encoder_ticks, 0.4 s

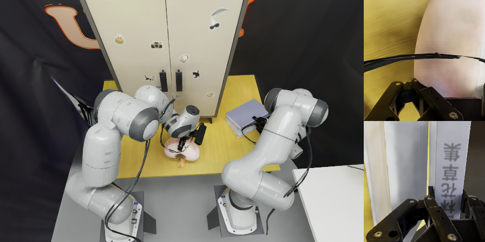R joints -31 58 -17 -119 113 97 -78, 494 -518 101, 86 42 -31, 28 13 95, 35. L joints -31 32 -10 -131 19 152 -125, 342 -32 132, -9 17 -98, -92 37 15, 65. Camera -154 -5 1313, 49 -3 -87, -7 -100 -1
1700,2704,1853,695,3328,3147,1157,35,1690,2414,1933,555,2264,3772,626,65

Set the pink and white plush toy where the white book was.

1703,2708,1856,700,3335,3167,1156,76,1742,2368,1961,469,2248,3835,635,25
